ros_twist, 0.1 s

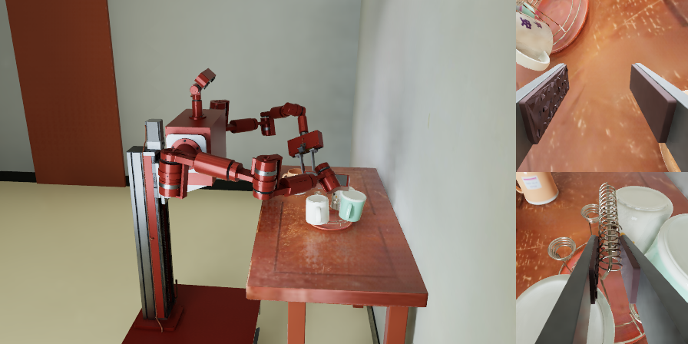R 576 -29 149, 13 81 -58, 99 -16 0, 15. L 491 243 129, 15 -65 -75, -84 32 -44, 46. Base. Head 0 42. Camera 492 -1777 854, -11 93 -34, 99 11 0

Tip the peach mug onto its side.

right_twist: {linear: {x: 0.000, y: 0.000, z: 0.000}, angular: {x: 0.00, y: 0.00, z: 0.00}}
right_gripper: {position: 0.000}
left_twist: {linear: {x: -0.181, y: 0.091, z: 0.030}, angular: {x: 1.26, y: -0.46, z: -1.41}}
left_gripper: {position: 0.054}
cmd_vel: {linear: {x: 0.000, y: 0.000}, angular: {z: 0.00}}
head: {pan: 0.00, tilt: 0.00}
